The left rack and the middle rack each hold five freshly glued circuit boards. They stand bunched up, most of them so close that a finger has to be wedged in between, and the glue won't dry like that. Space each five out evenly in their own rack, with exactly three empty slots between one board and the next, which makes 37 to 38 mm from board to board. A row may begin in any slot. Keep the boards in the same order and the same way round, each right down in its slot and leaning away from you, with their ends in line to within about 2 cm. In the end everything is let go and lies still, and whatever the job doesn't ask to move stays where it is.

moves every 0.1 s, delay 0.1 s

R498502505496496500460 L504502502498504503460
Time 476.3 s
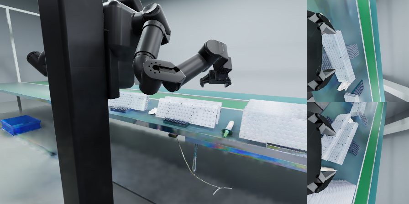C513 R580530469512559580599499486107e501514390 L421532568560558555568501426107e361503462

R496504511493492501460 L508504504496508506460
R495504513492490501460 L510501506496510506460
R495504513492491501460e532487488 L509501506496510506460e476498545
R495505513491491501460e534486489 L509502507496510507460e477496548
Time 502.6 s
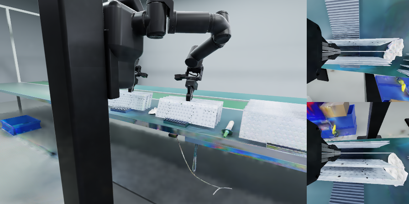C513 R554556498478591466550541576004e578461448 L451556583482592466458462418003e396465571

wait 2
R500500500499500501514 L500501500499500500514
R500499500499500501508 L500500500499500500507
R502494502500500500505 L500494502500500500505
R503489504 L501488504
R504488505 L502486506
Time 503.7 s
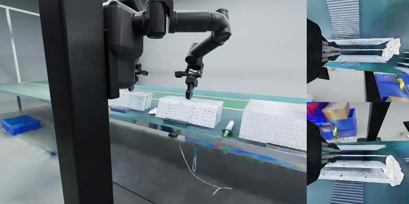C513 R554551498476590464549543576010e578459448 L451550583482591463458459419010e395463572

R496498491497500502500 L494498490497500502500
R497498493498500502500 L495498491
R497498494 L495498492498500501500
R497498494498500501500 L496498493
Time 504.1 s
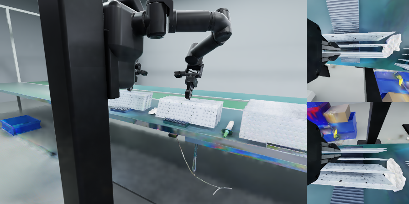C513 R552550494474588461548547574010e578459448 L449550579480590460459456420010e394463571

R497499495 L496498494498500501500
R498499496498500501500 L496498495
R498499496 L496498495498500501500
R499499496 L497498495
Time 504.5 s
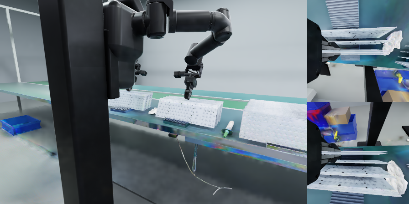C513 R551550493473587459547549573010e578459447 L448550576479588458459453422010e393462571

R499499496499500501500 L497499496
R499499497 L497499497499500501500
R499499498 L498499497
R499499497499501501500 L498498497498500501500
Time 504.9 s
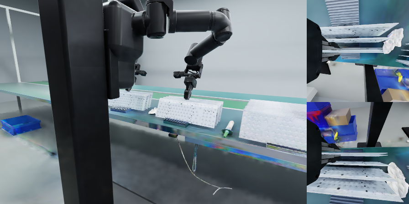C513 R550550491472586458547551573010e578459447 L447550574478588457460452422010e393462571

R500499497 L498498497
R500499497 L498499497
R499499497499500500500 L498499497
R499499497 L498499498
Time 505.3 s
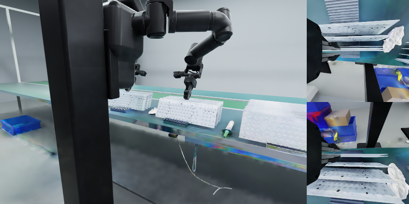C513 R549550490472586457547551572010e578459446 L446549573477587456460451423010e393462571

R499500497498500501500 L498499498498500501500
R499500498 L498500497
R499501498498500501500 L499501498498500501500
R499501498 L499501498
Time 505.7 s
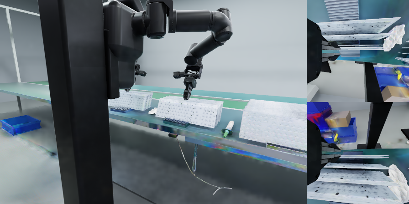C513 R549550489471584455546553571010e578459446 L446549572476586455461449424010e392463571

R500502499 L499501499
hold
hold
hold
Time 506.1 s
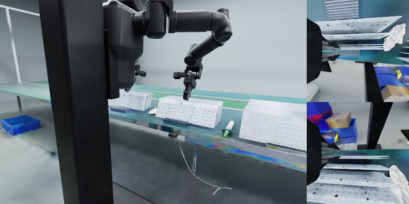C513 R548550489470584455546554570010e578460447 L446550571476585454461448424010e393463571

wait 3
R500502499 L499503499
R499505498 L498505498
R499504498 L499504498
R499502499 L499503499
R499502500 L499503499
L500502499
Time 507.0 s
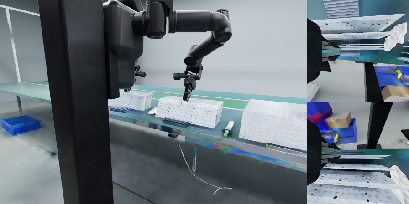C513 R548552488470584455546554570010e578460447 L445551571476585454461448424010e393463571

hold
R501500501 L500500501
L501501501
R502501502 L501501502
R502502504 L502502503
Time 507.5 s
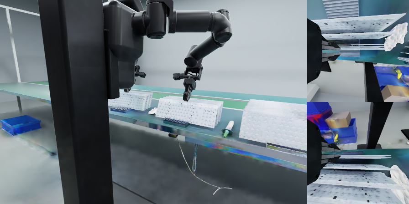C513 R548552488470584455546554570010e578460447 L445552571476585454461448424010e393464571

R502502503 L502502504
R501503501 L501502502
R501504500 L500503500
R500504500 L500504500
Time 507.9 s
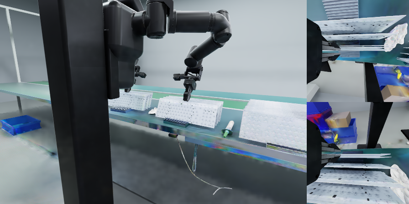C513 R549553489470584454546555570010e578461447 L445552572476585454461448424009e393464571

R500504499502500499500 L500504500502500499500
R500504499504500497500 L500504499504500498500
R500503498505500497500 L499504499506500497500
R499503498505500497500 L499503499506500497500
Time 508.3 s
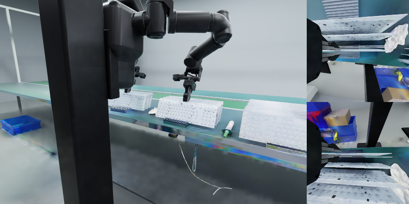C513 R548554489473587458547550573009e578461446 L445554571478588458460452422009e392464571

R500502498503500498500 L499502499503500498500
R500502498503500498500 L499502499503500498500
R500503498504500497500 L500502499505500498500
R500503498505500496500 L499503499505500497500
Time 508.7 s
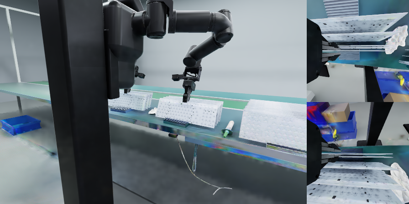C513 R548556488476590463549544575009e578461443 L445555571481591463459458419009e389465570

R500502499504500497500 L500502499504501498500
hold
hold
hold
